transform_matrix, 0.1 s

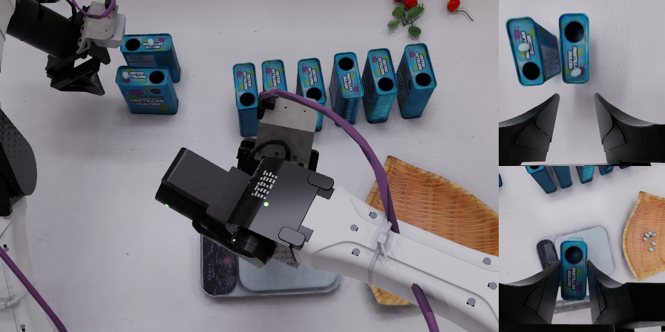R 249 17 174, 66 -12 -74, -19 -98 -1, 35. L 472 291 100, 1 -63 -78, -100 3 -4, 55. Camera 1 13 855, 39 5 -92, 4 -100 -4
right matrix: 0.729 -0.188 0.658 0.249 -0.145 -0.982 -0.121 0.017 0.669 -0.007 -0.743 0.174; gripper: 0.035
left matrix: -0.045 -0.999 0.011 0.472 -0.776 0.028 -0.631 0.291 0.630 -0.037 -0.776 0.100; gripper: 0.055

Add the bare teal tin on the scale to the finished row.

right matrix: 0.749 -0.110 0.653 0.265 -0.066 -0.994 -0.091 -0.019 0.659 0.025 -0.752 0.205; gripper: 0.025
left matrix: -0.046 -0.999 0.013 0.472 -0.776 0.028 -0.630 0.291 0.629 -0.039 -0.776 0.100; gripper: 0.054
